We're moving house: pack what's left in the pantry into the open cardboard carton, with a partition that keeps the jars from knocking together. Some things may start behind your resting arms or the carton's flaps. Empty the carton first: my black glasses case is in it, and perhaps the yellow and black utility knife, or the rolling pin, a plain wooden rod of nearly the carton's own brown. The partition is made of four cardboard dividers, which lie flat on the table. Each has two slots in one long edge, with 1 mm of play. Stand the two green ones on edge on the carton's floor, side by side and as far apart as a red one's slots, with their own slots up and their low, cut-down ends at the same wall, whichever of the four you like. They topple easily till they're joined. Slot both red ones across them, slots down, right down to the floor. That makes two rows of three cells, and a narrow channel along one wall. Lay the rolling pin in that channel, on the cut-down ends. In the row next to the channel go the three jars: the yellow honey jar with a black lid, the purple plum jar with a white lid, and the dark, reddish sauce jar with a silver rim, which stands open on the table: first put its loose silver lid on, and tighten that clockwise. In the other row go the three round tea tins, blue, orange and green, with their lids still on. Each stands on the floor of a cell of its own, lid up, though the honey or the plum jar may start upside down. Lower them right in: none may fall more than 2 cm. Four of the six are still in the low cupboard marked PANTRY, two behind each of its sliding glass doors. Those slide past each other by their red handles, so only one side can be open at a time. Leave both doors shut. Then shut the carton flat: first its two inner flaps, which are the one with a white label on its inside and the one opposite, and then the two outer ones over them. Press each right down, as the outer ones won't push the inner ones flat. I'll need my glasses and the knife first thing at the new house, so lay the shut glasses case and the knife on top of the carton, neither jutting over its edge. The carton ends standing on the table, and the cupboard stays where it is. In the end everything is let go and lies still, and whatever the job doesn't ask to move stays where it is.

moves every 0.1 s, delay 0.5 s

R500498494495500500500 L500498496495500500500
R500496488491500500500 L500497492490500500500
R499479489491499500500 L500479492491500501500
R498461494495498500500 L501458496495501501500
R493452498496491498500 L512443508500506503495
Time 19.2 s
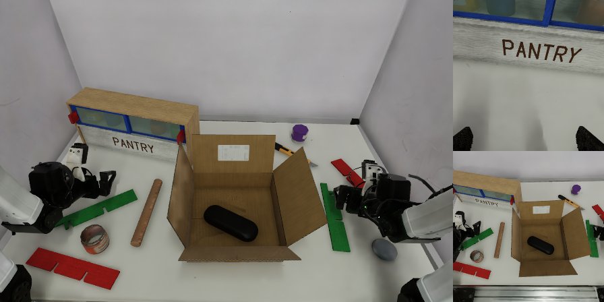C542 R594659383497556583401488504095 L409652393519536591598492482095

R488454496496485496500 L522439514501511506495
R485470491493481494500 L532452515500515507500
R485482489493480494500 L536464512500517508500
R486488488494480494500 L535470510500517508500
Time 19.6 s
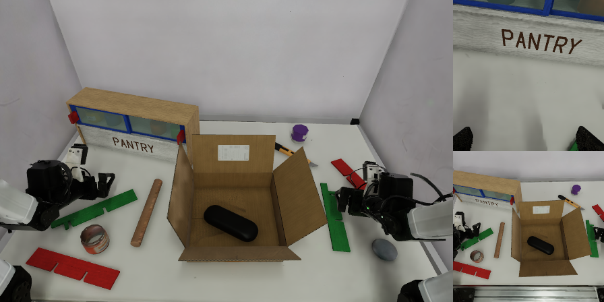C542 R594656379497561579401488505095 L409650390519543588598491483095

R489490492496484495500 L528476507501514507500
R488485493498484496500 L530473509502514507500
R488480494500483496500 L533474509503515507500
R487477493501481496500 L539473511503517507500
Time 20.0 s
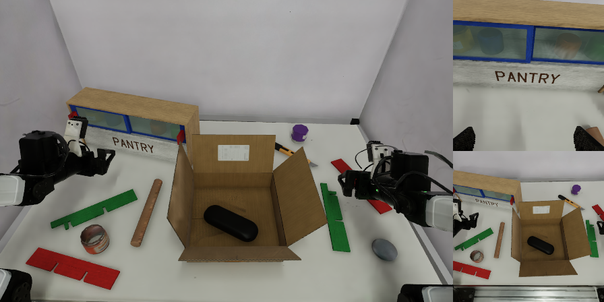C542 R591641380488561578401491492095 L416630396526540588596496473091

R490480495502485497500 L531477509503514506500
R489481494502484498500 L532477507503514506500
R487481491501483498500 L535477505503515506500
R486478490502481498500 L542473506503517507500
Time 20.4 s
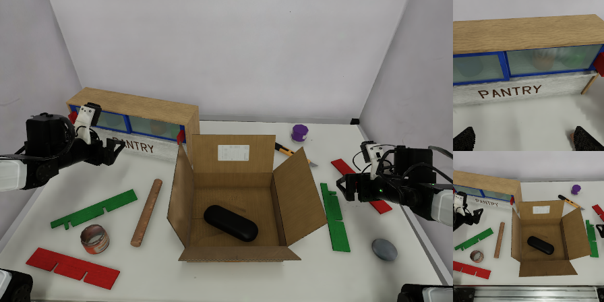C542 R588640376480566572402494479095 L425624398535541584592502461091

R488478493503484498500 L533477504504514505500
R488478491503483499500 L533478502504514505500
R487479488502482499500 L535481499503515506500
R486477486503481500500 L542479500503517507500
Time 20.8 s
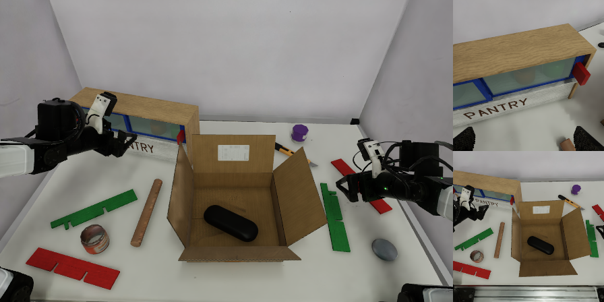C542 R586637374473567569405496468095 L433619401542541581587507451091

R483474483504479501500 L549476498504520507500
R481473480504478501500 L548479495504521507500
R481473480504479502500 L544483494503519507500
R480472477504478503500 L544487491502520508500
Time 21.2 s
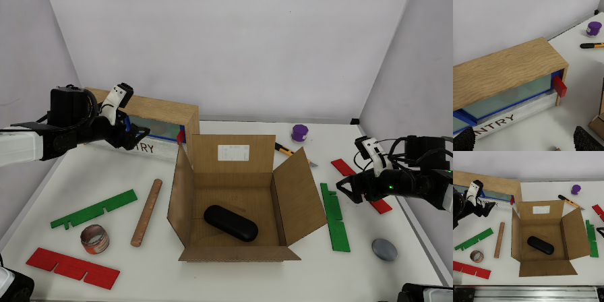C542 R583633371465568564411497454095 L444613402551543575579512439091

R480472474504477504500 L546490488502520509500
R481473475504479504500 L542491488502519508500
R479472472505478506500 L542495484501520508500
R477471469505478508500 L542498482501520508500
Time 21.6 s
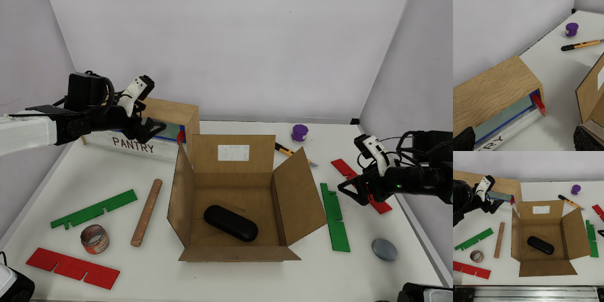C542 R580628367454567559420498440095 L458607402561544566566519427091

R479472471504480508500 L537499483500518508500
R478470469505480509500 L539502479500520508500
R477468468505479511500 L539504477500520508500
R479470469505481511500 L534503478500519507500
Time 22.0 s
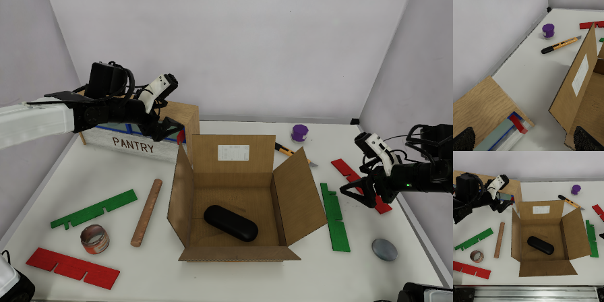C542 R576622361444564552431498427095 L471606399568548555550524417091

R479468469505482512500 L535507475499519508500
R480467469505483513500 L534509473499520508500
R482469472505486512500 L529508475499518507500
R485469476506488511500 L529512471498520508500
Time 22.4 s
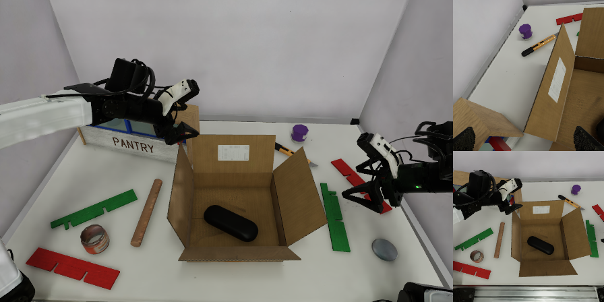C542 R572617355434560544443498418095 L481607395572554545536527411091

R487470480506490510500 L528515469497520509500
R489472484505492509500 L524512472498518508500
R492478488504494508500 L523517468497519508500
R494483491502496507500 L520521466496520509500
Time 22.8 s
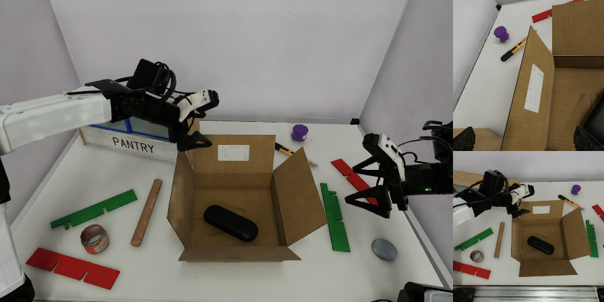C542 R568611348424554536455497411095 L491611389573560532518528406091

R495486493502497506500 L517518470496518508500
R495487494501497505500 L516522468495518509500
R495487495501498505500 L512525465494518510500
R496487495501498505500 L510522469495516509500
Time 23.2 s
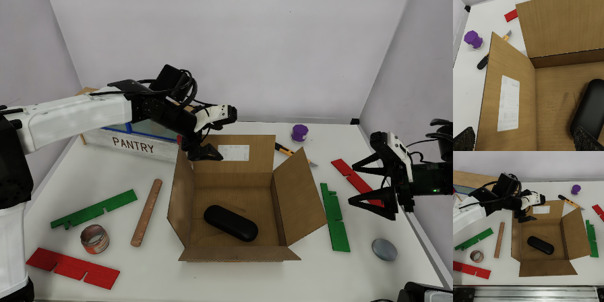C542 R565605344418548532463499407095 L500617381571568517498526404091

R496489496501498505500 L507526468494517510500
R497493497501498503500 L504529467493517510500
R498497498 L502524471493515509500
L500528471492514509500
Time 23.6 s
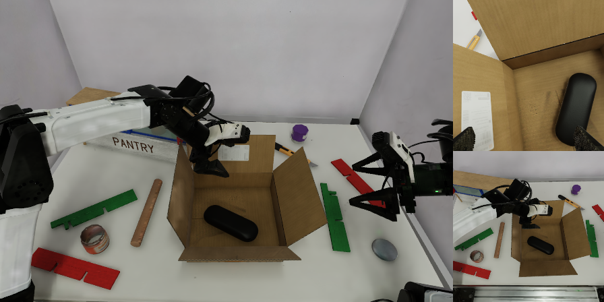C542 R565605343418547532463499407095 L505624375567574506483523404091

L499527472492514509500
L499520478494511506500
L500519481495509504500
L501516485496507502500
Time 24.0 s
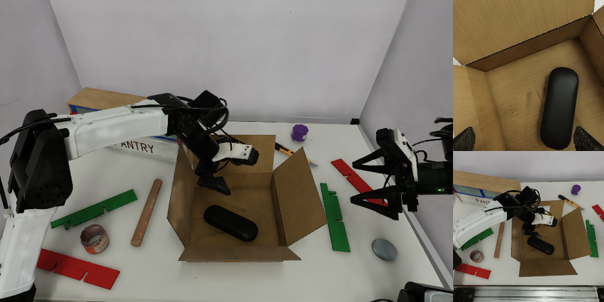C542 R564602342415543531465498406095 L507635366556582492467514407091

L501517487496507501500
L500518488495506502500
L499520489495504502500
L499517489495503501500
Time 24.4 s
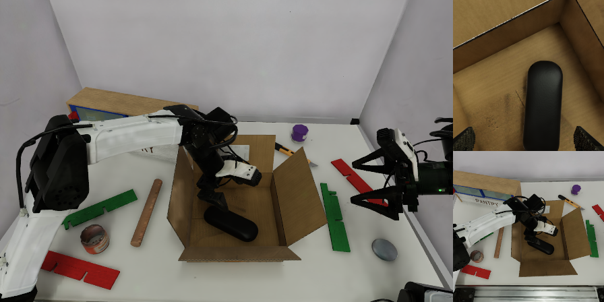C542 R564602342415543530465498406095 L507644361548586484457507410091

L499514489496503500500
L500512490496503500500
L500511491496503500500
L500512491496502500500
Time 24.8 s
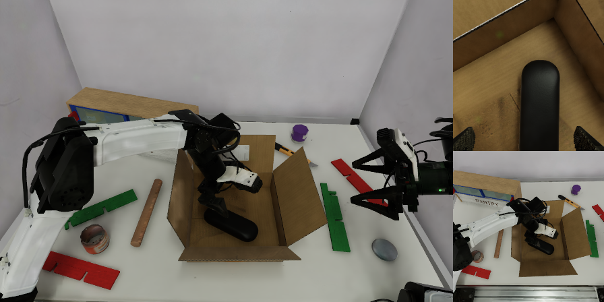C542 R564602342415543530465498406095 L507647360546587482455506411091

L499513490496502500500
L499511490496502500500
L500506491496502500500
L501503492496502499500
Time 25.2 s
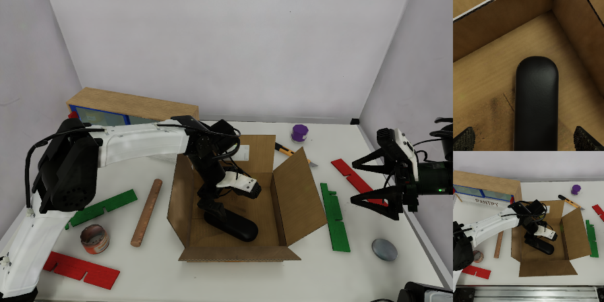C542 R564602342415543530465498406095 L507650360545587481454505411091

L501502492496502499500
L501502492496502500500
L501502492496502500500
L500503493497502500500
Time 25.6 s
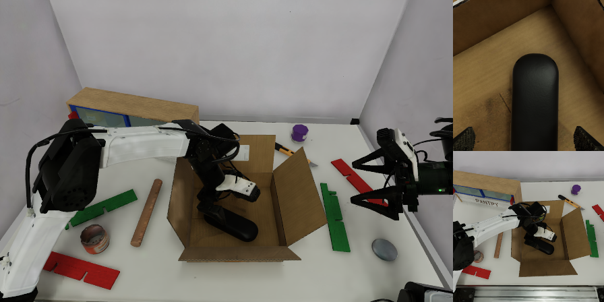C542 R564602342415543530465498406095 L506653359545587481454504411091

L499501495
L499498497
L498499499
L498499499
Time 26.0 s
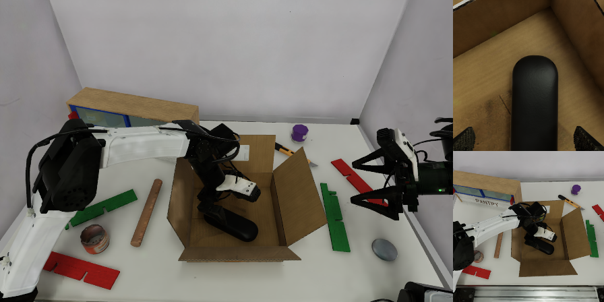C542 R564602342415543530465498406095 L507653358545587479454503411091

hold
hold
hold
hold
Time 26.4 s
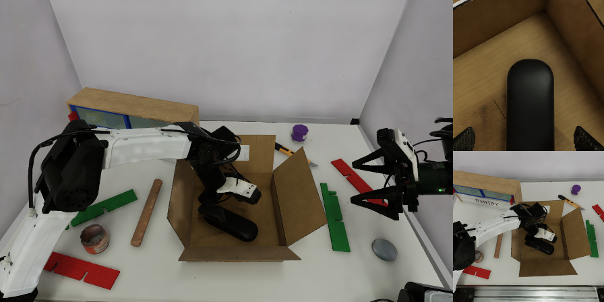C542 R564602342415543531465498406095 L507654357545586477453501412091

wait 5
L502508502
L503516502502500498500
L503516503
L503520502
L506515504
L506515504502500498500
L505515503
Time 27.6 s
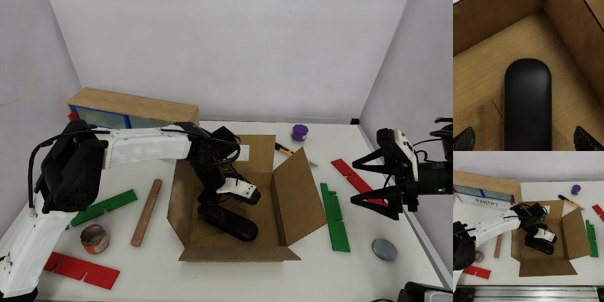C542 R564602342415543531465499406095 L507655357545586477452501412091

L504514502
L502517501500500501500
L501519499
L501519500499500502500
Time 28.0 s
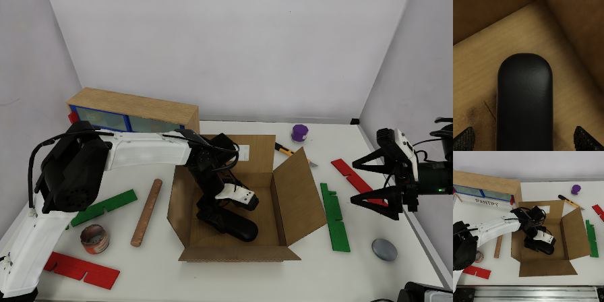C542 R564602342415543531465499406095 L506659356545586477452501412091

L500517499
L501514500
L501511500
L502509501
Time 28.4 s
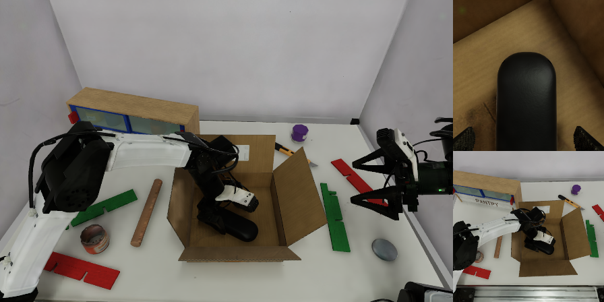C542 R564602342415543531465499406095 L506661357545586477452502412091

L502509501
L502509501
L502509501
L501509501
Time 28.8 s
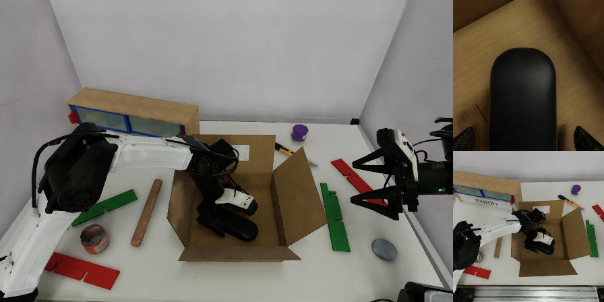C542 R564602342415543531465499406095 L506663356544586476452500412091

L501506501
L501502501
hold
hold
L499500500500500500460
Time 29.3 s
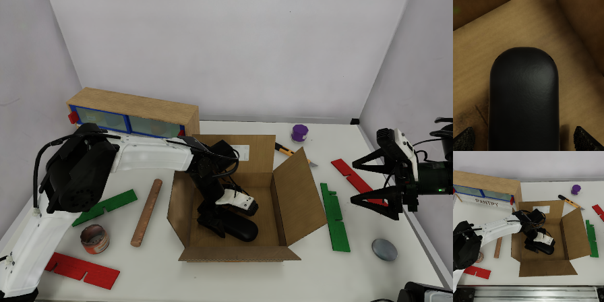C542 R564602342415543531465499406095 L506665356544587476452500412091

L499500500500500500460
L499500500500500500471
L499499500500500501489
L499499500500500501489
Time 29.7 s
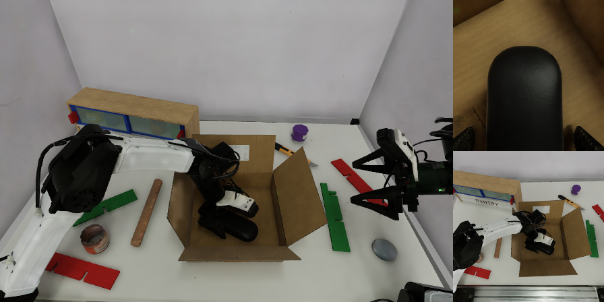C542 R564602342415543531465499406095 L507666356544586476452501412091

L499500500500500501489
hold
hold
hold
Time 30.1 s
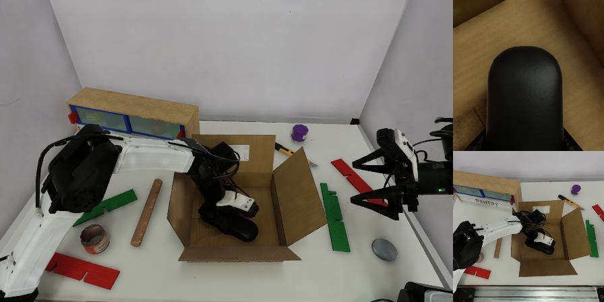C542 R564602342415543531465499406095 L507666356544586476452501412060

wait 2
L497484498499500502490
L493468495497500503490
L498448500499500499490
L506431508503501493490
L514416520509501484490
L512427517509501484490
L512419523511500480490
L508413530513499477490
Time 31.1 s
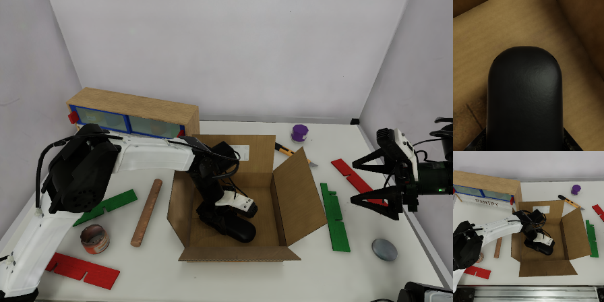C542 R564602342415543531465499406095 L505664355540588474452496412060

L508424527511499479490
L506415530513500476490
L507428521510501479490
L503420526513501477490
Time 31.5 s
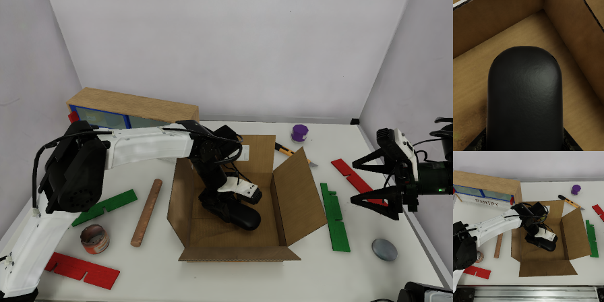C542 R564602342415543531465499406095 L507652358544587477451502413060

L503431520511501480490
L498419527514500478490
L501427521513500480490
L493418527515499479490
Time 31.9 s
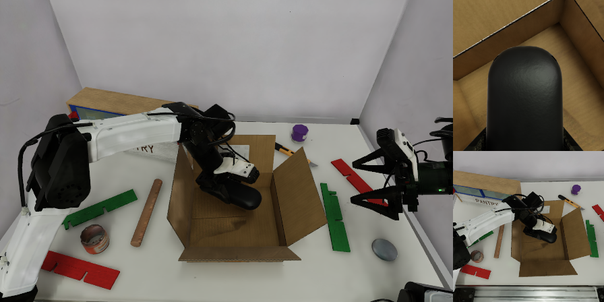C542 R564602342415543531465499406095 L507640365553584485454513412060

L495428520513500481490
L487420527515499480490
L491430520513500482490
L480427526514498483490
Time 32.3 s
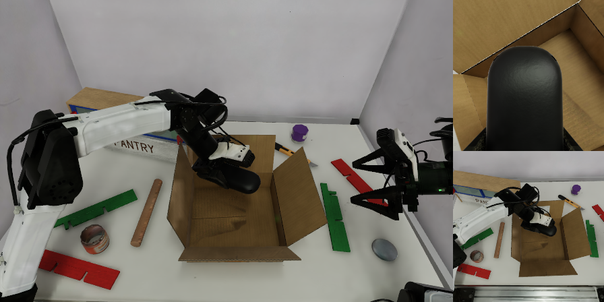C542 R564602342415543531465499406095 L506630371560579491457523413060

L469424531515496484490
L474431524514497485490
L469437523513496487490
L469444518511496490490
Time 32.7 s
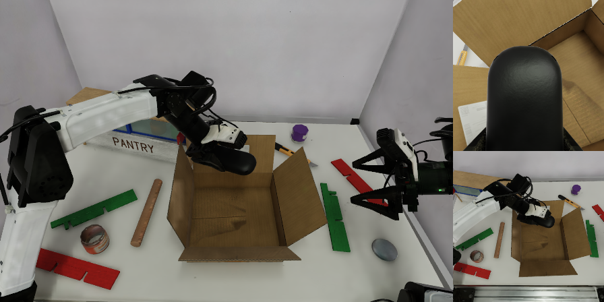C542 R564602342415543531465499406095 L503622377565576497461530413060

L466450517510496491490
L471457514508496492490
L467460515508495493490
L465462513507495494490
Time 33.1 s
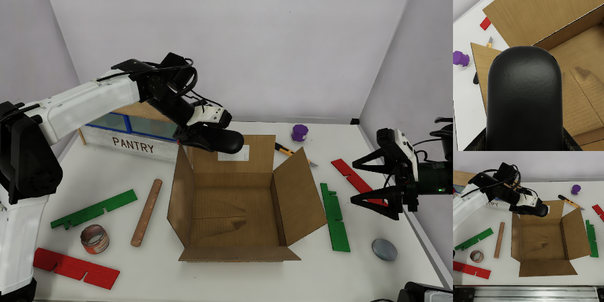C542 R564602342415543531465499406095 L494613386569572507468538413060

L460465513507494495490
L466467510506495495490
L464473509505495496490
L463478507504495498490
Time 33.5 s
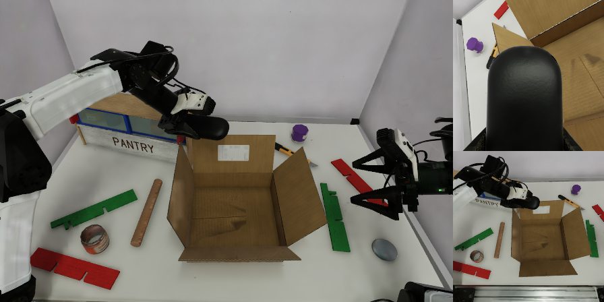C542 R564602342415543531465499406095 L485609392569571513474541412060

L458483508503494499490
L465482506503495498490
L463485505502494499490
L463488503501494500490
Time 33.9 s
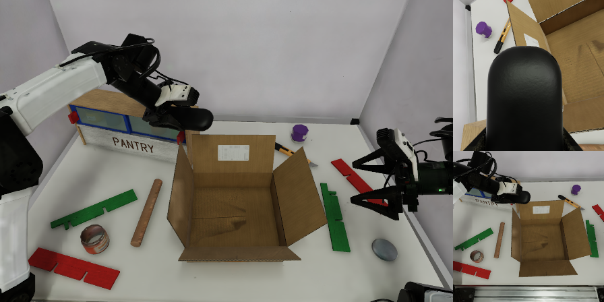C542 R564602342415543531465499406095 L475607397567572519481541411060

L458492502500493501490
L464490502502494500490
L465494500500494500490
L466498498499494501490
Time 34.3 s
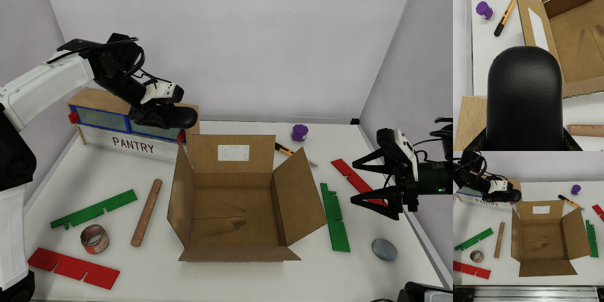C542 R564602342415543531465499406095 L464608400563575520485538408060

L463503497497494502490
L469499498499495501490
L471504498498495501490
L474510497496495501490
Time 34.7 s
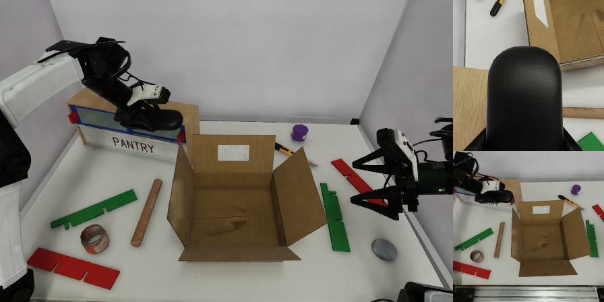C542 R564602342415543531465499406095 L453613402559578520491530405060

L472520495493495501490
L477513497496496501490
L478518501495495501490
L480525503495495501490
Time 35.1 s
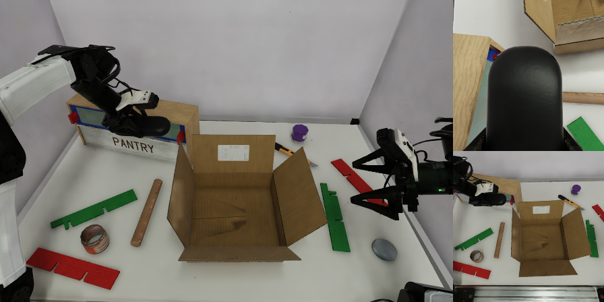C542 R564602342415543531465499406095 L444618401555582517495523403060

L478535505493494501490
L480531505494494500490
L480532511496493500490
L482530514499493499490
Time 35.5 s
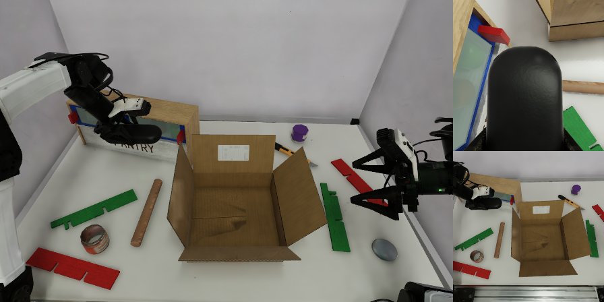C542 R564602342415543531465499406095 L438624400553584513499516401060

L481534517499492499490
L480541519499491499490
L480543522500490499490
L484534520502491499490
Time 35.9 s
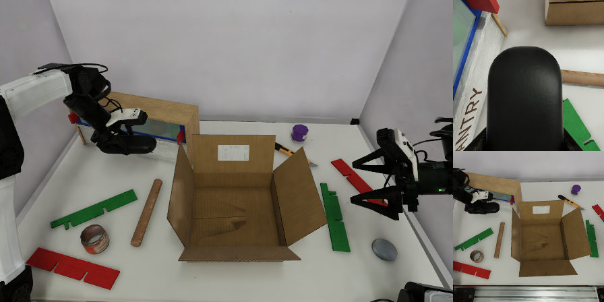C542 R564602342415543531465499406095 L432635399550586507504505400060

L489530517503493498490
L492526514504494498490
L494523512504495498490
L494521509502496498490
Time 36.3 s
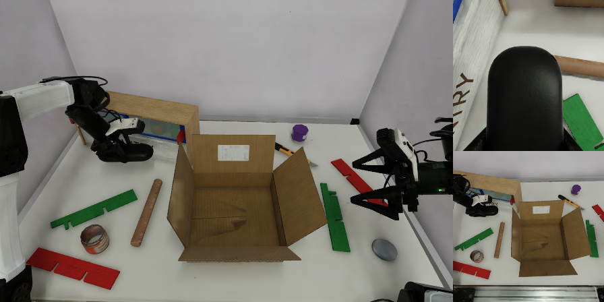C542 R564602342415543531465499406095 L428647402549587506509501400060

L495517508502496498490
L494514507502496498490
L495512504502496498490
L495510504501497498490
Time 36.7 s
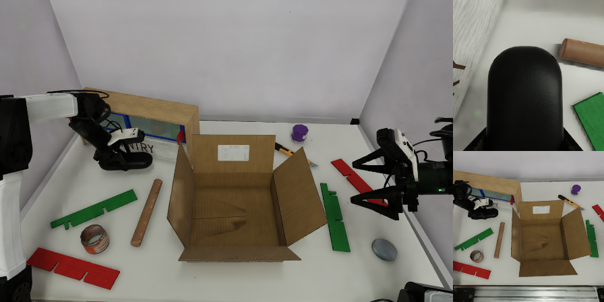C542 R564602342415543531465499406095 L426656404548587507512502401060

L495509503500497498490
L495509503500497498490
L495508502500497498490
L495507501500497498490
